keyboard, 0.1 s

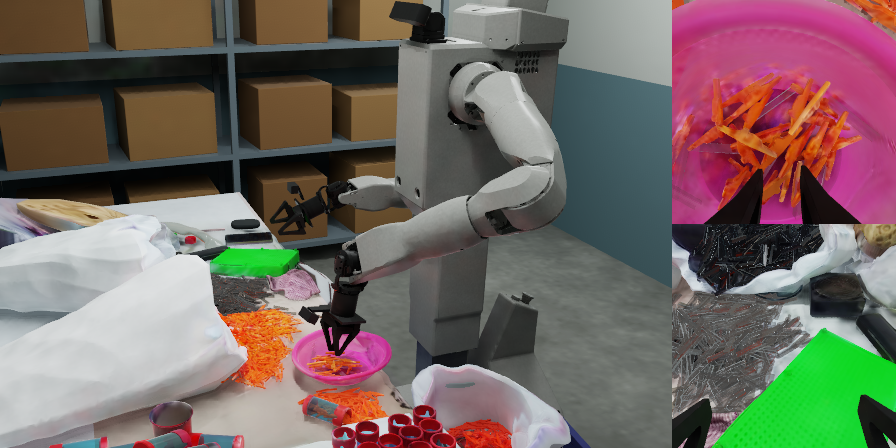R -174 741 2016, -88 37 -31, -34 -2 94, 89. L -1 839 1459, -18 98 -11, -52 0 86, 24. Camera 897, 0 34 94, 100 0 0

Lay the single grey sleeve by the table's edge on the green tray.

R> d3 s7 i1 q3 L> d2 r8 w1
